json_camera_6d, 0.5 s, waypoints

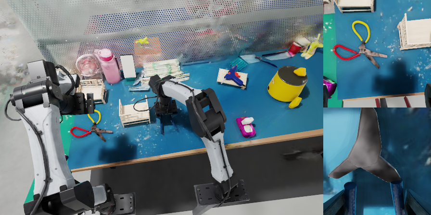R 21 44 960, 3 56 83, 99 -13 6, 60. L -291 -2 667, -1 9 100, 100 -9 2, 98. Camera 847, -2 -56 -83
{"right": {"position": [0.021, 0.044, 0.960], "rotation": [-0.144, -0.817, 0.558, 0.989, -0.135, 0.058], "gripper": 0.060}, "left": {"position": [-0.291, -0.002, 0.667], "rotation": [-0.093, -0.991, 0.093, 0.996, -0.091, 0.019], "gripper": 0.098}}

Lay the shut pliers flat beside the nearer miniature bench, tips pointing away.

{"right": {"position": [0.019, 0.055, 0.969], "rotation": [-0.141, -0.807, 0.574, 0.990, -0.133, 0.056], "gripper": 0.019}, "left": {"position": [-0.290, -0.002, 0.667], "rotation": [-0.093, -0.991, 0.093, 0.996, -0.091, 0.019], "gripper": 0.098}}
